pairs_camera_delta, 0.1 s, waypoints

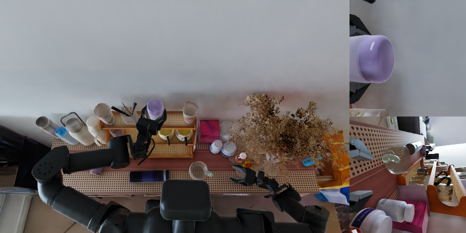R 325 314 1211, -89 -23 39, 38 -85 36, 56. L -84 -36 996, 28 -84 47, 96 26 -11, 74. Camera 1302, -1 -40 -92

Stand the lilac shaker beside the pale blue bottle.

R: position x=+0 y=+0 z=+0 rotation rx=+0.0 ry=-0.3 rz=+0.0 grip=-1 | L: position x=-1 y=-3 z=-8 rotation rx=+0.4 ry=+0.6 rz=-0.2 grip=-42
